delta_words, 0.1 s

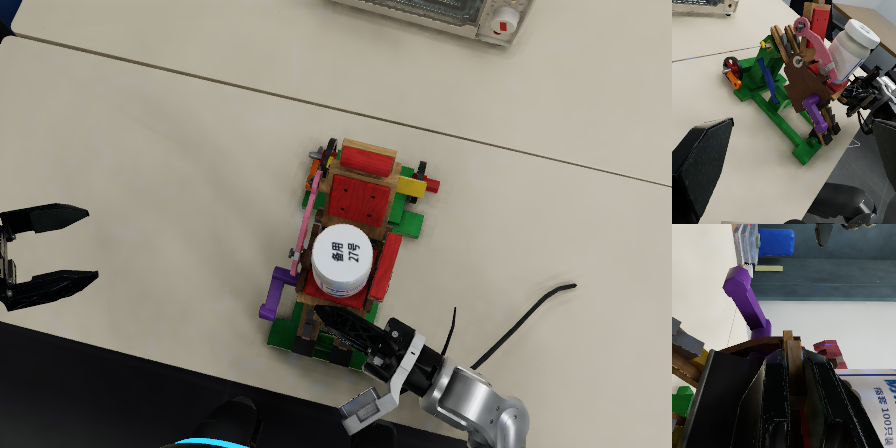R -12 675 85, -86 0 50, 1 -100 0, 8. L -241 589 139, 93 25 27, 36 -46 -81, 81. Camera 808, 0 97 26, 100 0 0

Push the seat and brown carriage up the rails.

R right 3 up 3 away 5 cw 1 close 8 L tipaway 0 open 1
